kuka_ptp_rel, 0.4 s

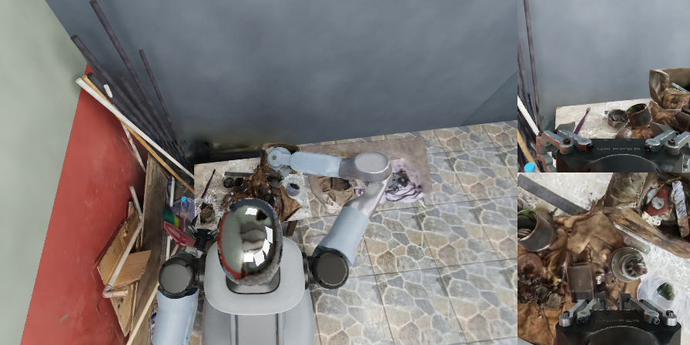R joints -141 -57 94 99 150 -41 54, 464 -96 112, 10 2 -100, 41 -91 2, 19. L joints 125 -80 -35 -134 -10 -6 4, 292 206 160, 95 -15 -28, -15 -99 2, 103. Camera -121 -19 1339, 47 0 -88, -1 -100 -1

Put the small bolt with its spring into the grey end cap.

R: PTP_REL {A1 -0.39, A2 -3.13, A3 -6.27, A4 -2.64, A5 -5.21, A6 1.32, A7 -6.62}
R: GRIP(18.3)
